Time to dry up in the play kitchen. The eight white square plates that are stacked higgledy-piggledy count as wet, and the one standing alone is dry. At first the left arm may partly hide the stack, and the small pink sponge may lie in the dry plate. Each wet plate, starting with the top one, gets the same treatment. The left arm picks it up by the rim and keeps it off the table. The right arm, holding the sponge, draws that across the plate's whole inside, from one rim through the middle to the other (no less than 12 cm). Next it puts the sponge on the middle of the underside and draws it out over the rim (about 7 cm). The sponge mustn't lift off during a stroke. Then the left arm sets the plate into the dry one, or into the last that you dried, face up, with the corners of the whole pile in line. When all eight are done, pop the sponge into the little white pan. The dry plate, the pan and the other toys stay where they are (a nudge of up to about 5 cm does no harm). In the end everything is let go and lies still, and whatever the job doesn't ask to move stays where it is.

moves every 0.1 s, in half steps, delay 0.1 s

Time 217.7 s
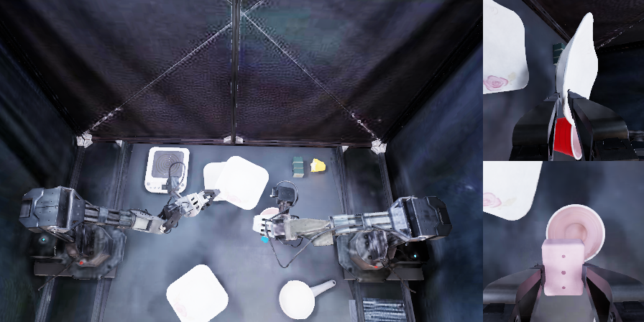C565 R524767318492595529402488513035 L484773351575535556543410497007

L494486498509544511494
L493482500511542513494
R487484511497508500490 L490486503512536514495
R478468521496516499490 L489488505512532514495
R467452535493524500490 L494490505511526513495
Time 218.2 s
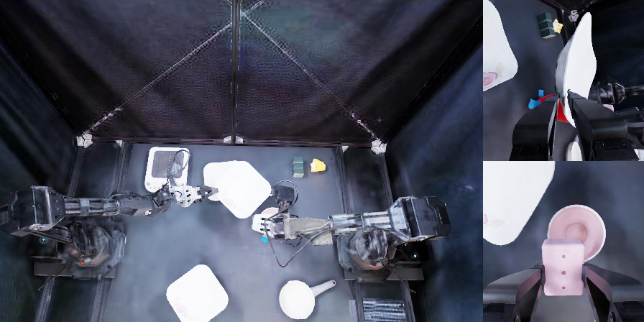C565 R523766319493596528402488515035 L482767350588536532544413479007

R460444538490528500490 L497486508510522510495
R464450536491524499490 L502482511511516505495
R461452536491524499490 L505478511512518504495
R458454534491524499490 L506476512509520504495
R464462529493518500490 L505478514508516503495
